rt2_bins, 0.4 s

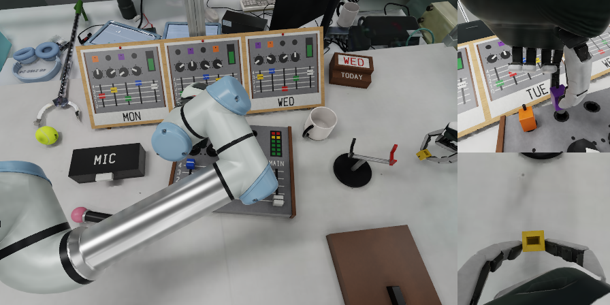R 442 -683 58, -4 50 -87, 100 9 0, 24, tips 26 108 204, 29 146 205, 11 102 144, -14 105 142, -31 108 141. L 622 -10 95, 0 1 -100, 98 -19 0, 25, tips -29 99 211, -31 139 211, -14 98 148, 10 103 143, 26 109 141. Camera 157 -4 779, 46 -5 -89, -12 -99 0

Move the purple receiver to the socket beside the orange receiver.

0 128 128 128 128 128 128 223 128 128 128 128 128 128 128 128 128 128 128 128 128 128 128 128 128 120 128 128 128 224 128 128 128 128 128 128 128 128 128 128 128 128 128 128 128
